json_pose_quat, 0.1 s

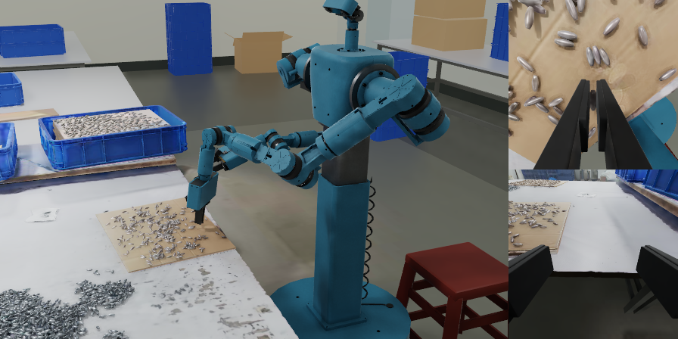R 384 -421 77, 93 0 -36, 1 -100 2, 72. L 515 -43 40, 11 -10 -99, -64 -77 1, 5. Camera 942 1677 861, -32 -88 -34, -94 34 0
{"right": {"position": [0.384, -0.421, 0.077], "rotation": [0.005, 0.825, 0.011, 0.565], "gripper": 0.072}, "left": {"position": [0.515, -0.043, 0.040], "rotation": [0.029, 0.937, -0.340, 0.071], "gripper": 0.005}}

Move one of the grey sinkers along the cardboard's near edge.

{"right": {"position": [0.385, -0.421, 0.078]}, "left": {"position": [0.503, -0.046, 0.051], "rotation": [0.030, 0.915, -0.397, 0.060], "gripper": 0.000}}
